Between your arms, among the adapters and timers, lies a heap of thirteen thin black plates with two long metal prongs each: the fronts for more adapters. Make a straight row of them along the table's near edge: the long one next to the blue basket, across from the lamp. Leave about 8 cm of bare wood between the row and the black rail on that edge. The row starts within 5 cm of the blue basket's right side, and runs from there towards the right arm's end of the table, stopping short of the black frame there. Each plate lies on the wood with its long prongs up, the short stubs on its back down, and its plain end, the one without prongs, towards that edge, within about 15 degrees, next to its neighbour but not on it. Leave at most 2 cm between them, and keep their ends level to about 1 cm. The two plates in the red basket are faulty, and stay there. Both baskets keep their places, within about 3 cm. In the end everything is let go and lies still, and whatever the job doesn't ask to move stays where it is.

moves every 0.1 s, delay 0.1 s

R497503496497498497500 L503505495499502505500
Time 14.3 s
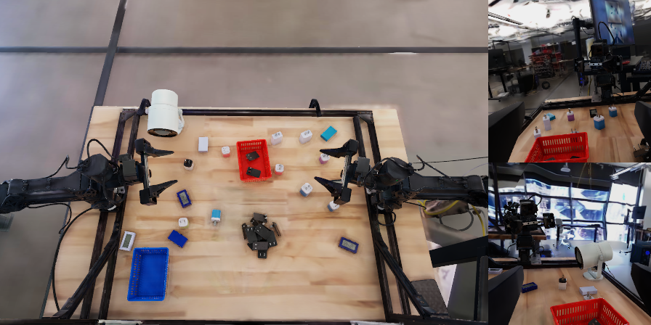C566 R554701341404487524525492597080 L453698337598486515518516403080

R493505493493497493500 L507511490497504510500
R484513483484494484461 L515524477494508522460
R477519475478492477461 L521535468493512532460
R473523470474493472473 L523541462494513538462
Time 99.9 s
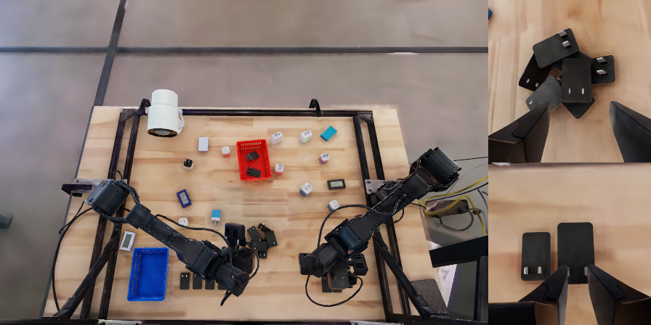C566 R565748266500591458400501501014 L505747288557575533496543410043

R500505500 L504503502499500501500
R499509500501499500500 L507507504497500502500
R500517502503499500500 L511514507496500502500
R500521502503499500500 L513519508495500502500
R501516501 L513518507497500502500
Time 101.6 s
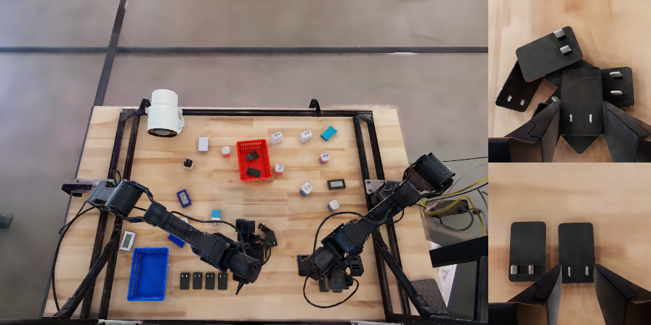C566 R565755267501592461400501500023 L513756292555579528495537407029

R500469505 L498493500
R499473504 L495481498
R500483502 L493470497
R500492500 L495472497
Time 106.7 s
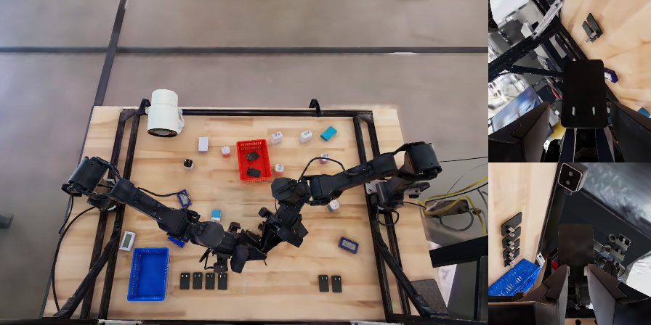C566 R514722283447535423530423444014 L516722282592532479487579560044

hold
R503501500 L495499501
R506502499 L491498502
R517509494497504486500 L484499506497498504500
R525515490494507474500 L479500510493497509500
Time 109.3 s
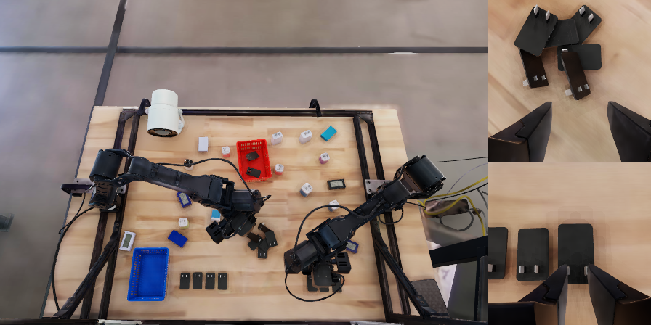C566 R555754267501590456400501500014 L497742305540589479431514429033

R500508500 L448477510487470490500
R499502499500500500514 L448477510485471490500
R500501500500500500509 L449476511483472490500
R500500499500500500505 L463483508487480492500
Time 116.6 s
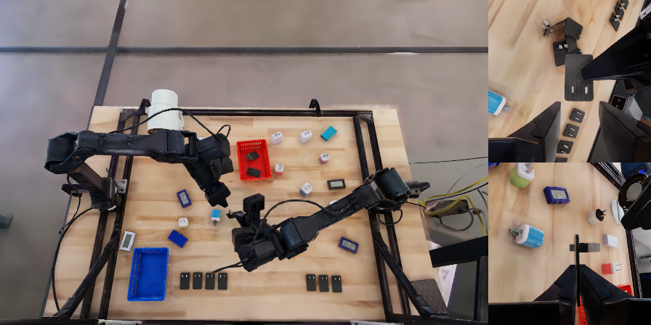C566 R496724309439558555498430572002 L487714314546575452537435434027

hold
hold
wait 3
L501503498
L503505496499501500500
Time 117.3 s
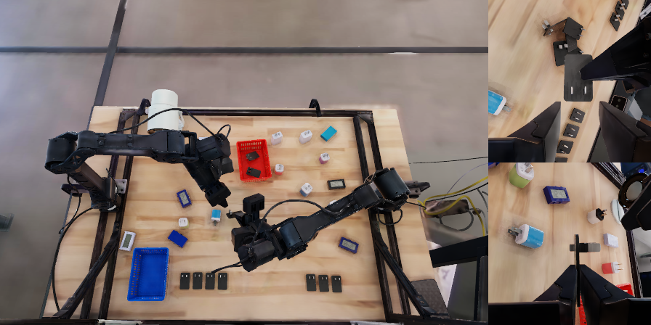C566 R496724309440558555499430572002 L487715314546575452537435434027

L506512491498501500500
L508516487498502499500
L508515489
L507511492
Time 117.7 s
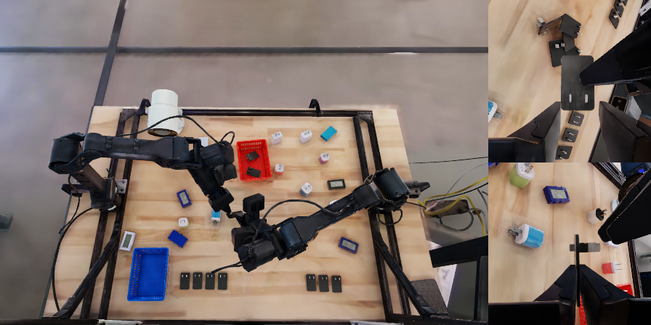C566 R496724309440558555499430572002 L490720310546573449535433435027

L504507494
L502506497
L501503498500500501482
L500502500500500500482
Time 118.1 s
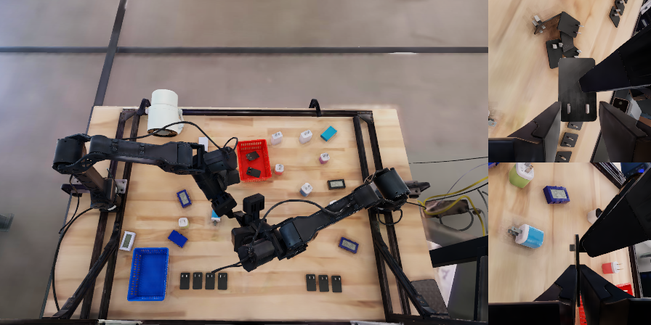C566 R496724309440558555499430572002 L491722309546573449535433435024

L500500500500500500489
L499501499500500500495
L500500499499500500495
L499500500500500500495
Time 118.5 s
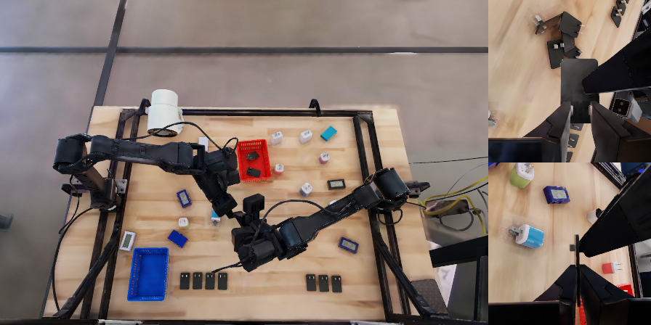C566 R496724309440558555499430572002 L491722309546573449535433435014

R500500499500500500515 L500500500500500500504
R500500500500500500515
R500499500500500500512
hold
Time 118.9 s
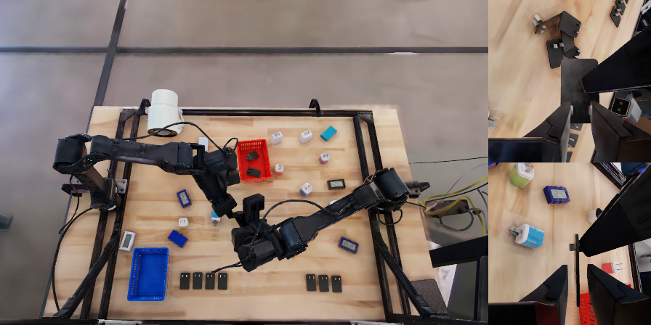C566 R496724309440558555499430572015 L491722309546573449535433435014

hold
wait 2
R503497497 L499501502
R507495494 L497502504
R520492490497499499500 L495505505
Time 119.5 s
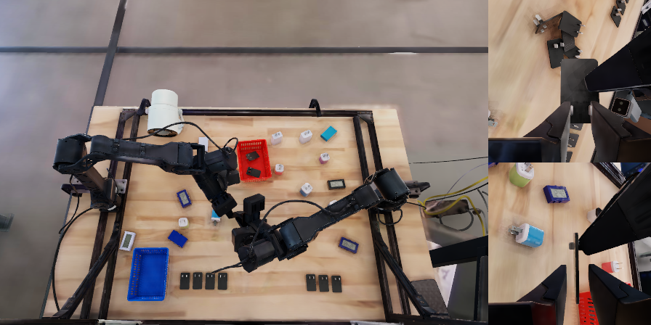C566 R497723308440558555499430572016 L491723309545573449535433435015

R532490489493498498500 L494505505
R549499495485496495510 L496503503
R561509502479495493510 L498502501
R567514506476494492507 L500502498501502499500
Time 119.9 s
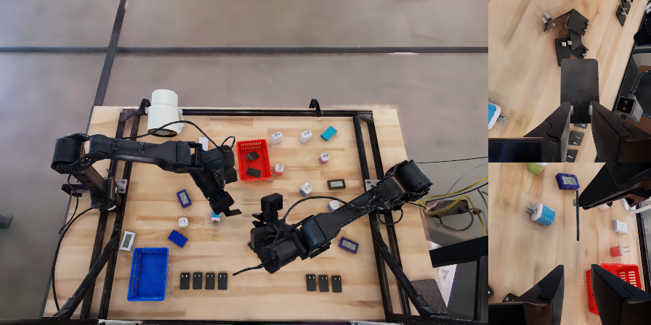C566 R512721306441567545493441580022 L489724311546573449536433435015

R568513506476494493500 L500503496503504499490
R568512506476493494500 L501509482510519494490
R568513506475493494500 L504516472517532489504
R565513506476493495500 L505521462522543485500
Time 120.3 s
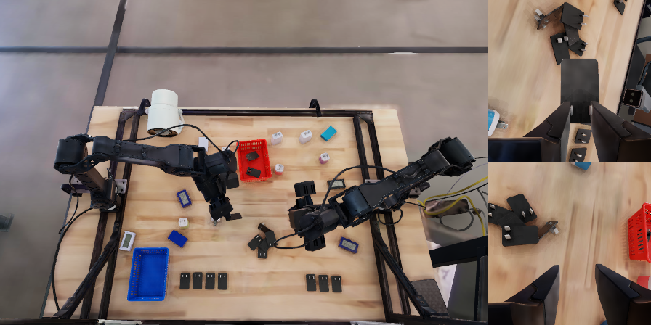C566 R542726310447584510481477595026 L490728305539576448513439421015

R562511505477493496500 L505523460523547484500
R542507504485495498500 L505524458521551483490
R523504502492497499500 L505525459520552483490
R509501501497499500500 L506524458517553483504
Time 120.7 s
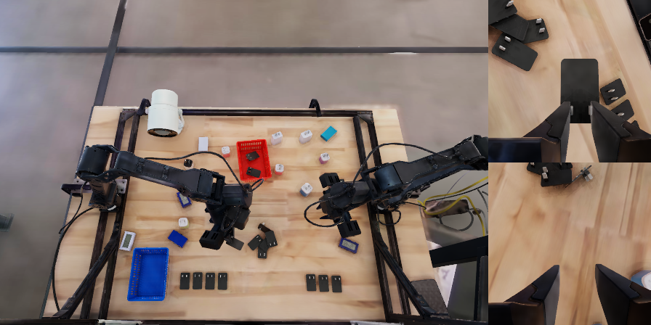C566 R560729312450586488474499597026 L492737289521584449444468424015

R503501501 L505524458516554483500
L504524459513553485500
L504524461512552485490
L503525472508537490490
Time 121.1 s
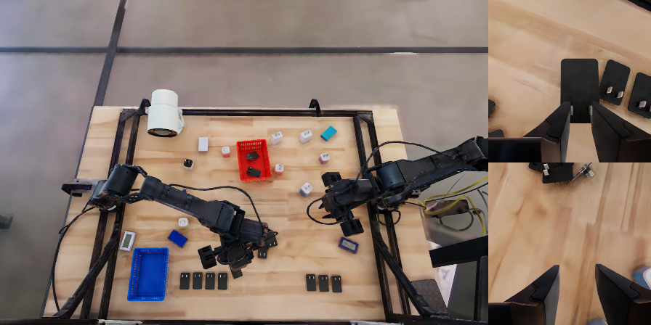C566 R561729312450586487475500597026 L494746274505589455404492472015

L502525484505522494504
L502521494502508498500
L501517498
L501510500500500500490
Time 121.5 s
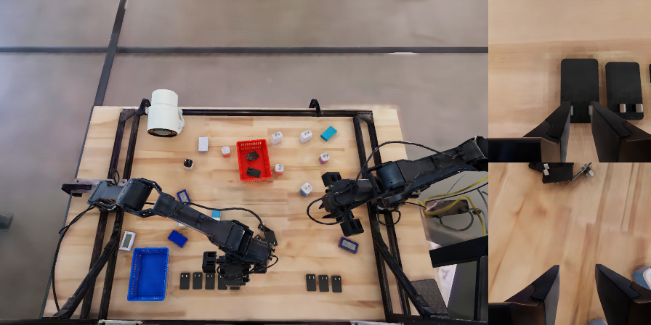C566 R561729312450586487475500597026 L495755269499591459400500501015

L500506500
L500502500500500500514
L500501500500500500509
L499501500500500500506
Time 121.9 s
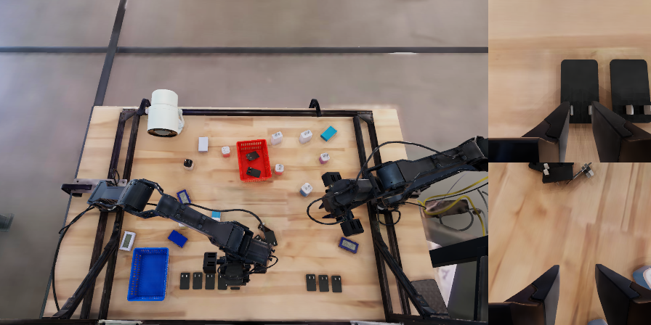C566 R561729312450586487475500597026 L495757269499591459400500500020

hold
hold
hold
L500495501
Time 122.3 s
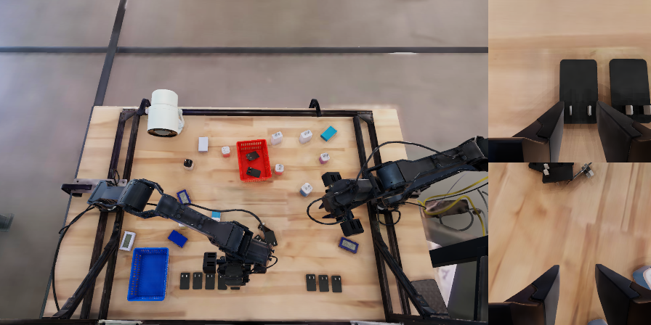C566 R561729312450586487475500597026 L495758269499591459400500500023

L500490502
L499476505500499499500
L498467508500498499500
R500500499 L490467521500484498508
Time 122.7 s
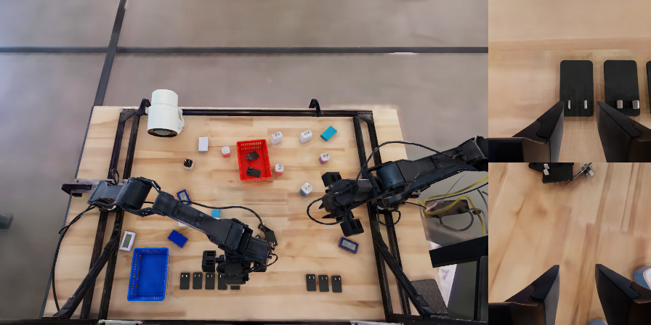C566 R561729312450586487475500597026 L494749270500591459400500499023

R499500499500500499500 L482472533501471496507
R490502494496510494500 L475478543499460494505
R481505490492521489500 L473479547497455493500
R472508483489533484500 L471480549493453491500
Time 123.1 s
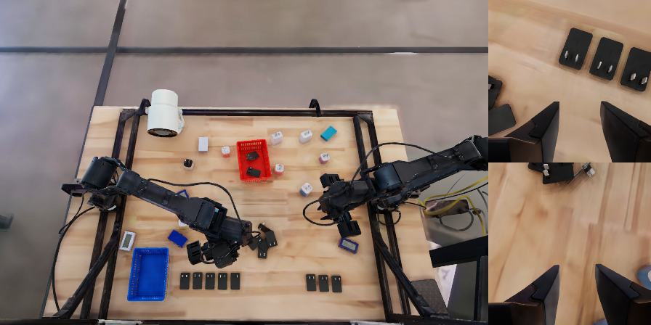C566 R559730310454588487482505598026 L487740283522591464409506459029

R465511481489540481500 L471481549490452490500
R462511479492544481500 L471481548486454489500
R463512479494545481500 L472480548484455488500
R463511479498546484500 L480486535487468491500
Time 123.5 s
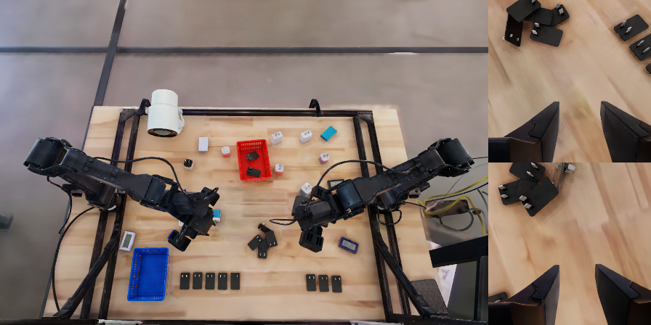C566 R545734302473596497539514591026 L475732302554581479455507411030

R463511480500546485500 L487491522492480494500
R464511480504544488500 L494495509496492497500
R464511480506544489500 L498498503499497499500
R474507485506532493500
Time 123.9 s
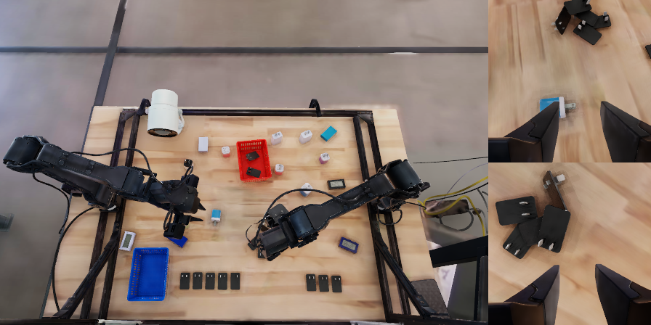C566 R530738294494599510587500550026 L470729310565575487480500402030

R483505491504520496500
R493503497502508498500
R498501499501503499500
hold
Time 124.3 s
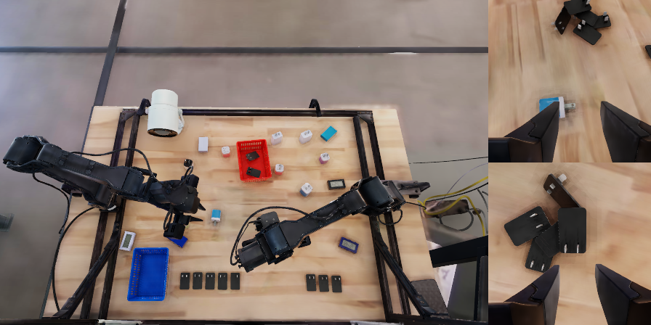C566 R525740290503599515596493526026 L470729310564575487480500402030

hold
hold
hold
R500507500
R500512501501499500500
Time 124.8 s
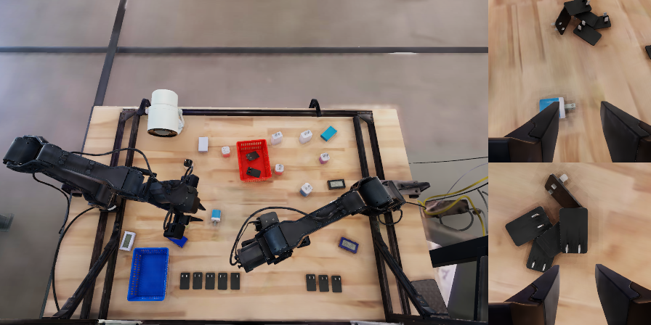C566 R525741291504599516596492526026 L470729310565575487480500402030

R500521503
R499526504501500500500
R500524504
R500519503
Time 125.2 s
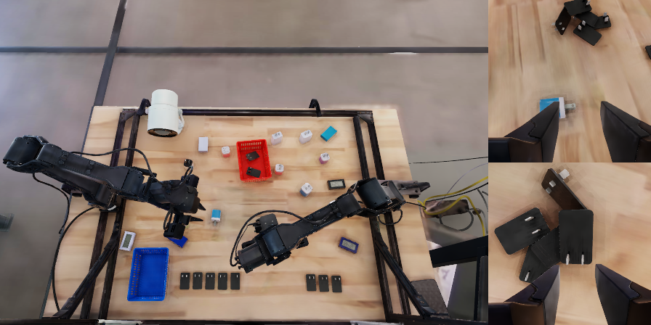C566 R525750292503599517596492526026 L470729310565575487480500402030

R500513502
R500509502
R500504501501500500483
R500501501501500500483
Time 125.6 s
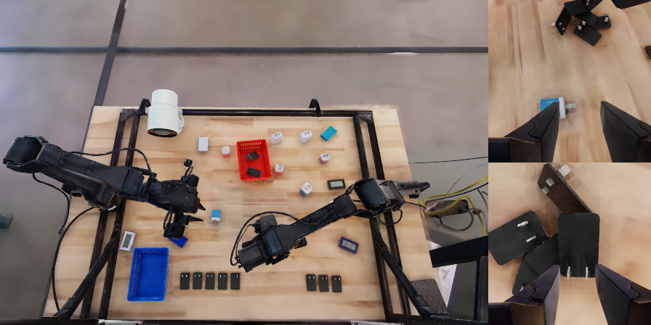C566 R525753292503599517596492526023 L470729310565575487480500402030

R501500501500500500489
R500500500500500500494
R500500500500500500494
R500499500499500500494
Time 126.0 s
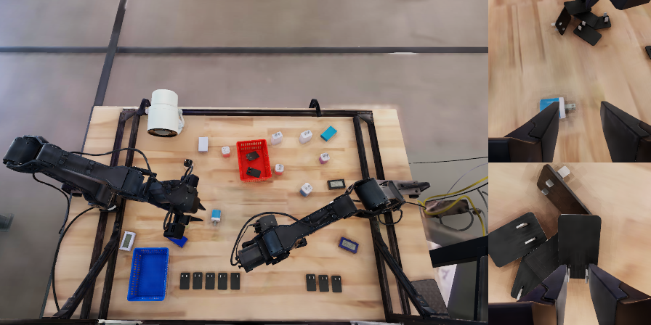C566 R524753292503598517596492526016 L470729310565575487480500402030

R500497501
R500492500
R500480498
R501471498
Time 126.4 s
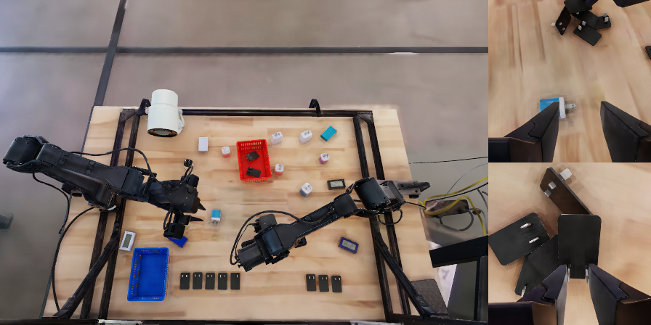C566 R524751292503599517596493526016 L470729310565575487480500402030

R500473498
R500481499
R501490499
R501497499
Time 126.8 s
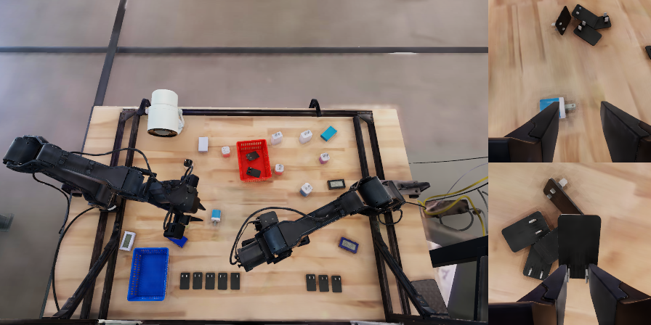C566 R525742292503598517596492527016 L470729310565575487480500402030

hold
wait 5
R502501498500492499490
R504501495500484498490
R508503489499464494490
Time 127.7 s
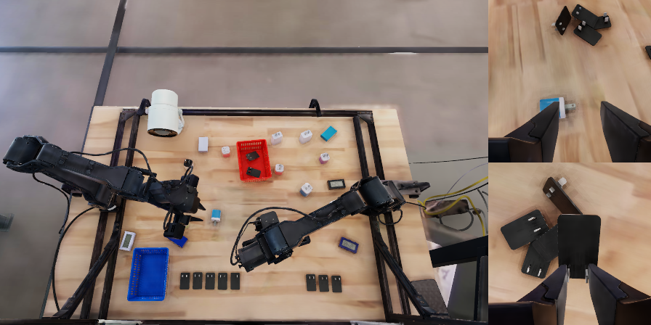C566 R526742291503598517593491536015 L470729310565575487480500402030

R512505484498449491490
R514506482497440490490
R514505482497439491490
R515506482497438491490
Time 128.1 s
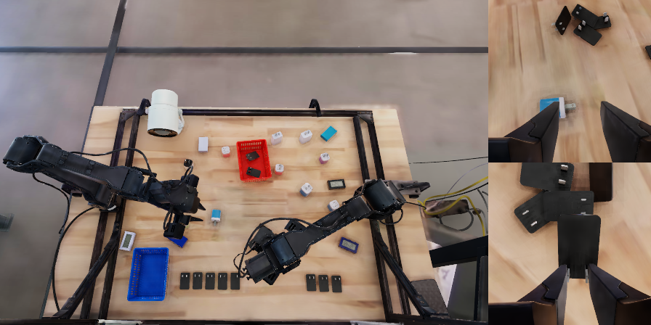C566 R531744284504599516540484590015 L470729310565575487480500402030

R515506482497439491490
R515506482497439491490
R515505482497439491490
R514506481497439492490
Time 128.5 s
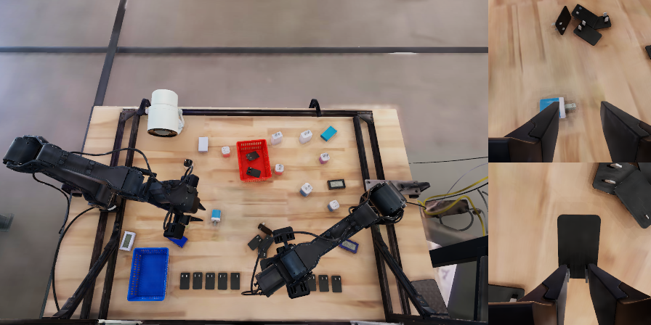C566 R536746278504599514466488593015 L470729310565575487480500402030

R514506481497439492490
R514506482497439492490
R515506483497440492490
R511512487497454494490
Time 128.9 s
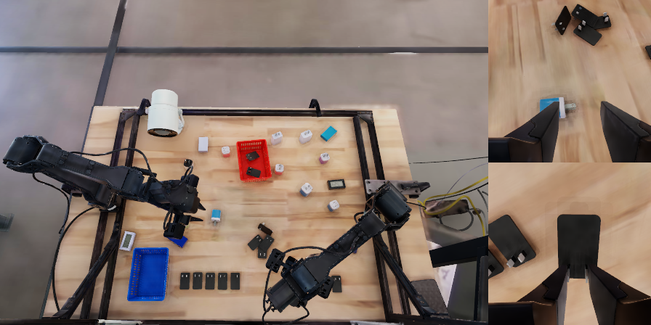C566 R543748270505599513403502526015 L470729310565575487480500402030

R507518490498468496490
R502520496499486498490
R500518498500495499490
R500512500
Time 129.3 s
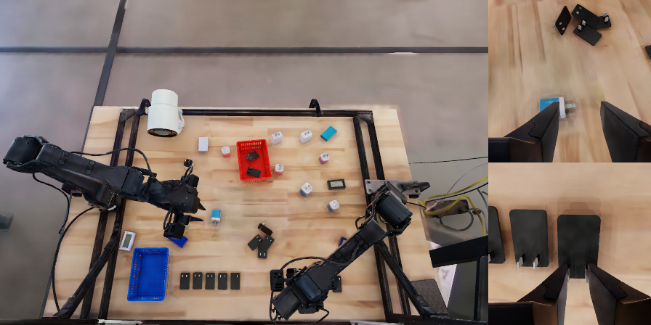C566 R545754267506599512400506497015 L470729310565575487480500402030

R500507501
R500503500500500500514
R500501500500500500508
R500500500500500501505
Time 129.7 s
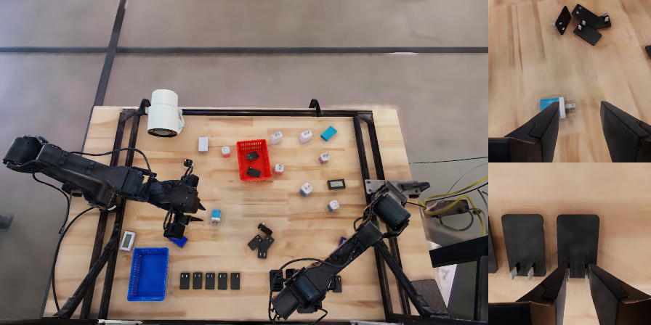C566 R545757267506599512400506498024 L470729310565575487480500402030

hold
hold
hold
R499494499
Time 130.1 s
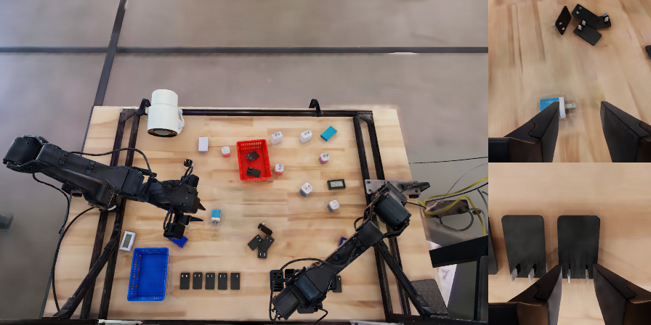C566 R545757267506599512400506498023 L470729310565575487480500402030

R500489500
R498476500499502500500
R498467501498504500500
R491472510495523502493
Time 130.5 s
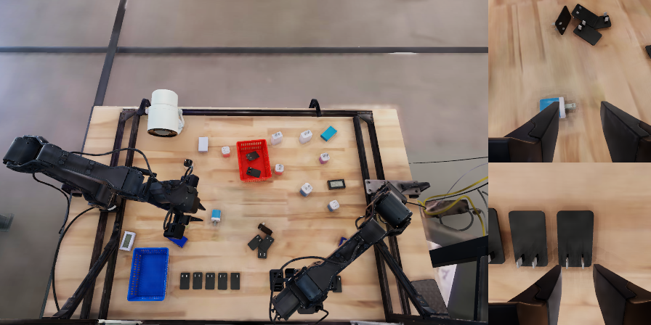C566 R544749268506599511400506501023 L470729310565575487480500402030

R486483520492541504493
R481491528489554504495
R479494531487558504500
R478496532485560501500
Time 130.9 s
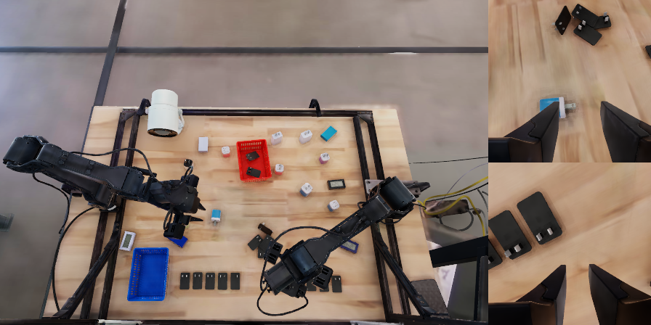C566 R537744278502600495422505562016 L470729310565575487480500402030

R478496532485560500500
R478495532484559498500
R478495531483558498500
R478494531482556497500
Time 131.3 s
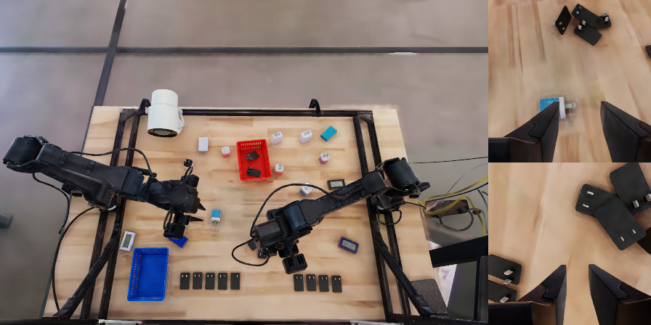C566 R528742290491597476493523597016 L470729310565575487480500402030

R478495531481554496500
R484496523485539497500
R490497515490524498500
R496499505496510499500
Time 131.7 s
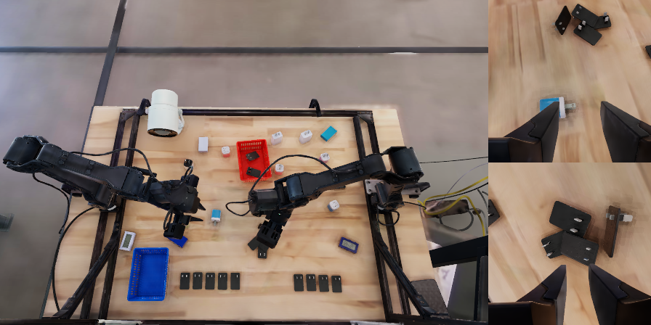C566 R522741299478592467545539580016 L470729310565575487480500402030

R498499501499503500500
R500500500
hold
hold
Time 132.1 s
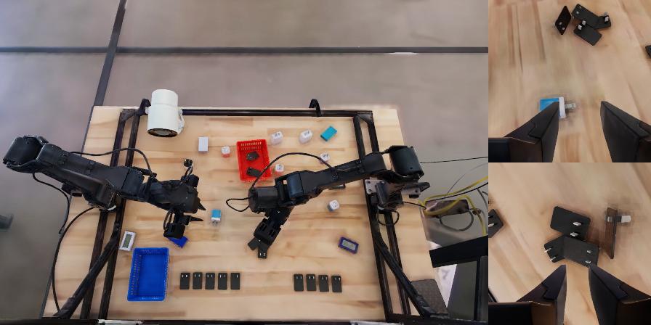C566 R521740300477591466550541577016 L470729310565575487480500402030

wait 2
R501504503501501502500
R502508504503503505500
R504518510507506511500
R506525515509509515500
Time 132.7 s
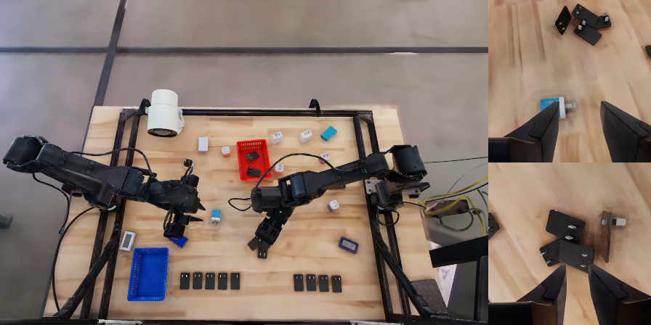C566 R522744301469591471549541577016 L470729310565575487480500402030

R503526512507507512500
R499521506505505508500
R495516499502502504500
R493516498
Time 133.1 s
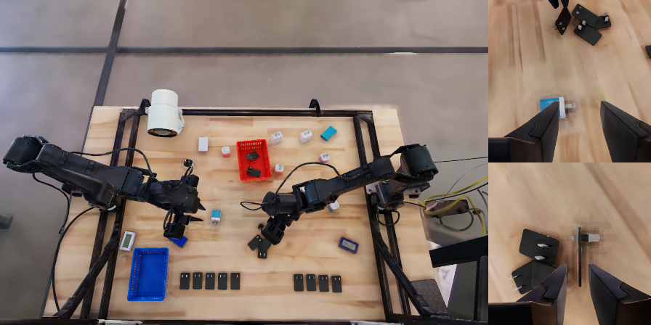C566 R522753305455587481549542577016 L470729310565575487480500402030

R494510499
R496505499
R498502499500500500485
R499501500500500500485
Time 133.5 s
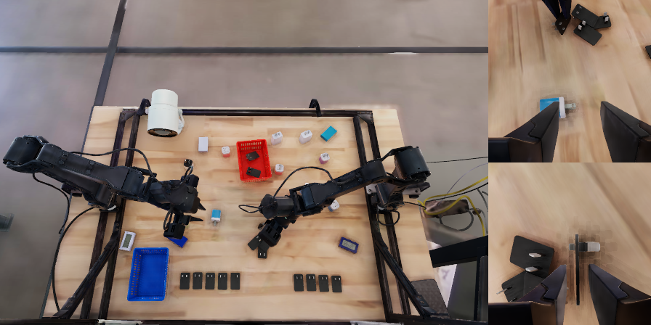C566 R520756305455588481549542576011 L470729310565575487480500402030

R500501500500500500494
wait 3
R501498500
R502493499
R503481502
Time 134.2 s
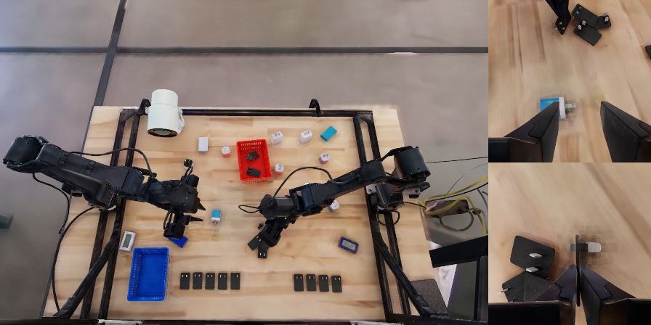C566 R521755304456588481549541576002 L470729310565575487480500402030

R505471503
R504472502
R503479501
R501489501
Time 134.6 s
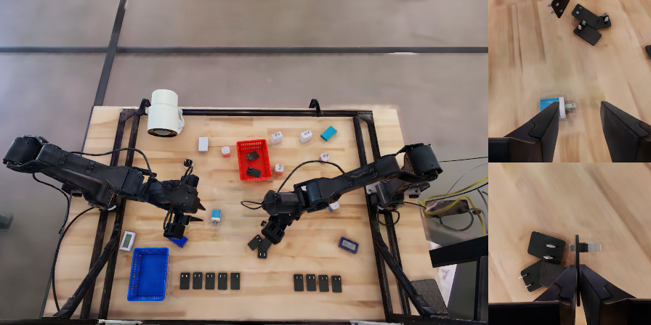C566 R522745305456588481550542576002 L470729310565575487480500402030

R500495501
hold
hold
R496496501506497501499 L504497501495498502500
R491493502512494502499 L508494503490495505500
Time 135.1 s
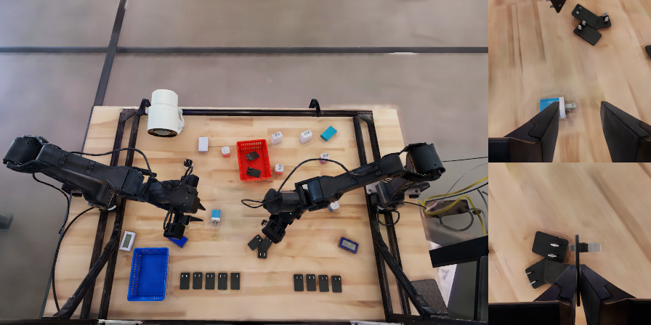C566 R522744305456588482549541577002 L471728310564575487480499402030

R478483504529487505499 L519484505475487513500
R469475506543481507499 L527478507463480521500
R464470507552478506499 L531473508457475524500
R464470507553478503499 L530474507457474524500
